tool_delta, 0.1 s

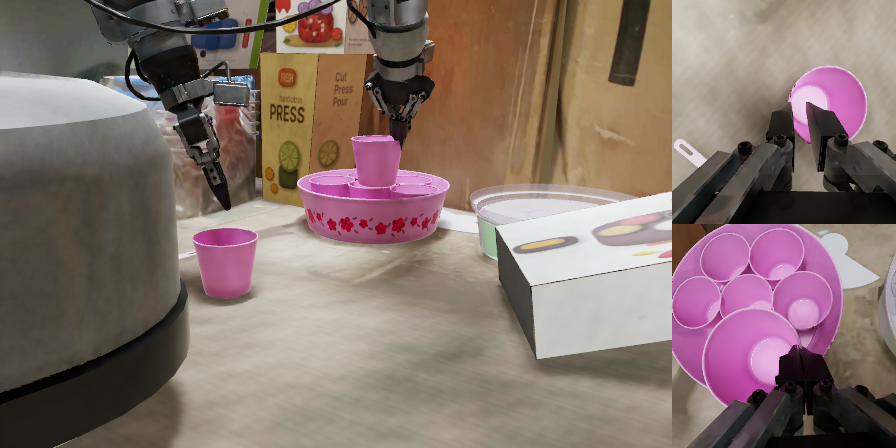R 96 135 943, 10 86 50, 91 13 -39, 2. L -136 184 777, 36 93 -9, 12 -14 -98, 12. Camera 291, 0 26 96, 100 -1 0

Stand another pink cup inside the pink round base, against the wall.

R509499503501500500498 L500500500500500500501
